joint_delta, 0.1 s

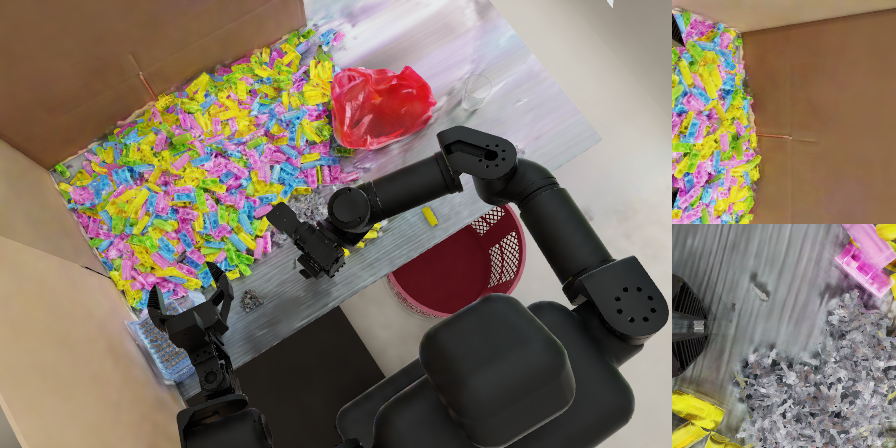R joints -81 -11 100 -84 -161 28 -73, 376 63 20, 0 0 -100, 24 -97 0, 9. L joints 2 20 28 -151 46 75 6, 471 297 252, 94 -14 -30, -14 -99 2, 94. Camera 147 167 1326, 22 -14 -97, -54 -84 -1

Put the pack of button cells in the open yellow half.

R476484490485482537488493
